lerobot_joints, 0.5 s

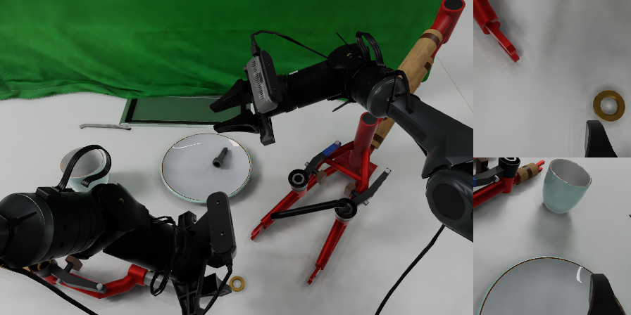R joints 17 143 -127 67 71 -116, 470 53 149, -2 90 -44, 92 19 34, 34. L joints -31 97 -44 -58 32 100, 237 46 45, 7 -56 -83, -99 -14 1, 37. Camera 33 40 536, 67 -3 -75, 0 -100 3
{"right_j1.pos": 17.4, "right_j2.pos": 143.0, "right_j3.pos": -127.4, "right_j4.pos": 66.7, "right_j5.pos": 71.0, "right_j6.pos": -116.1, "right_grip.pos": 34, "left_j1.pos": -31.0, "left_j2.pos": 96.7, "left_j3.pos": -43.6, "left_j4.pos": -58.2, "left_j5.pos": 32.2, "left_j6.pos": 100.1, "left_grip.pos": 37}

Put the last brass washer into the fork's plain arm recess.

{"right_j1.pos": 17.4, "right_j2.pos": 143.0, "right_j3.pos": -127.4, "right_j4.pos": 66.7, "right_j5.pos": 71.0, "right_j6.pos": -116.1, "right_grip.pos": 34, "left_j1.pos": -34.5, "left_j2.pos": 103.0, "left_j3.pos": -44.5, "left_j4.pos": -67.6, "left_j5.pos": 27.8, "left_j6.pos": 107.8, "left_grip.pos": 37}
